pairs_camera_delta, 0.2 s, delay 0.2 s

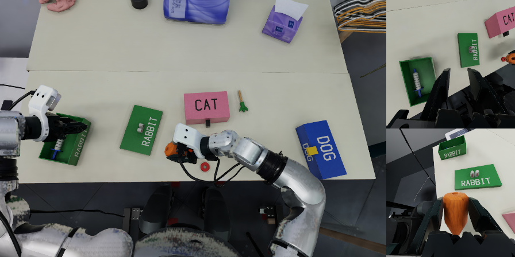R -59 62 593, -82 15 56, 18 -85 50, 40. L -301 -10 550, 41 -6 91, 89 26 -38, 33. Camera 691, 3 -27 -96

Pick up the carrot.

R: position x=+7 y=-19 z=-16 rotation rx=-1.2 ry=-11.9 rz=+6.2 grip=-40 | L: position x=+64 y=-7 z=+12 rotation rx=-6.1 ry=+10.5 rz=-1.4 grip=+7
